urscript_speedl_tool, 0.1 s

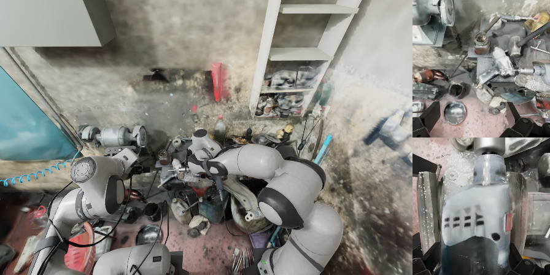R -33 907 527, 2 100 -1, 1 1 100, 88. L -341 674 398, -1 87 50, 100 -2 5, 88. Camera 1088, -2 74 67, 100 2 0

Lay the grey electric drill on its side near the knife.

speedl(in_tool([0.000, 0.000, 0.000, 0.00, 0.00, 0.00]), a=5) # right
rq_move(0) # right
speedl(in_tool([0.000, 0.000, 0.000, 0.00, 0.00, 0.00]), a=5) # left
rq_move(1) # left
